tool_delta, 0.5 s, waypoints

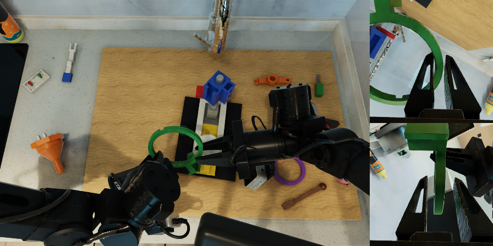R 32 525 143, -97 23 -6, -5 -46 -88, 25. L -58 538 140, 16 65 74, -89 43 -18, 8. Camera 706, 0 93 36, 100 0 0

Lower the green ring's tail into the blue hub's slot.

R501500506500500500475 L500500500500500500492
